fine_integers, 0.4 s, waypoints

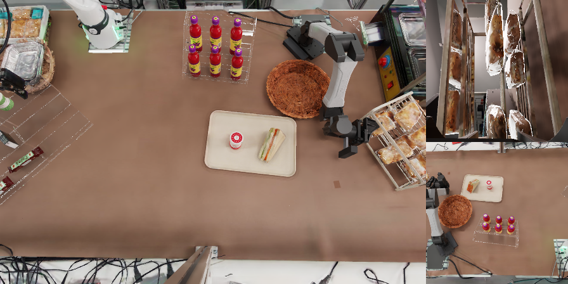R 95 502 94, -72 69 -6, 3 -5 -100, 53. Camera 844 473 1049, -18 -28 -94, -83 56 -1
9488,50197,9354,-15394,-6411,6329,5321

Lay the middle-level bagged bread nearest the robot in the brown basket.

9577,50108,9118,-15308,-6442,6356,5412
